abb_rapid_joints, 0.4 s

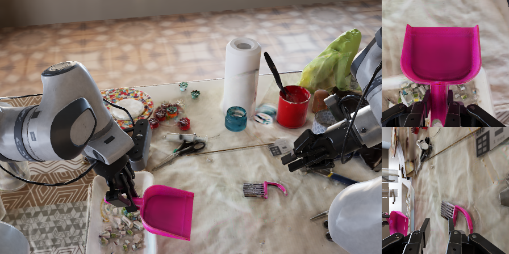R joints -43 18 19 -139 58 121 -67, 443 -300 83, 15 80 -59, -1 -59 -81, 30. L joints 78 21 -96 -154 10 152 75, 366 88 101, -9 -28 -96, -97 23 2, 27. Camera -349 82 887, 76 -13 -63, -17 -99 0
T_ROB_R: MoveAbsJ [-43.0,17.5,18.9,-138.8,57.8,120.7,-66.8], vmax, fine, tool0;
T_ROB_R: g_MoveTo 29.9;
T_ROB_L: MoveAbsJ [77.7,21.5,-95.6,-154.0,10.3,151.7,74.8], vmax, fine, tool0;
T_ROB_L: g_MoveTo 27.2;

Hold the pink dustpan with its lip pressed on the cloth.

T_ROB_R: MoveAbsJ [-44.2,10.7,17.8,-139.7,54.0,115.6,-61.2], vmax, fine, tool0;
T_ROB_L: MoveAbsJ [51.1,24.3,-75.2,-151.8,5.7,161.2,74.7], vmax, fine, tool0;
T_ROB_L: g_MoveTo 0.3;
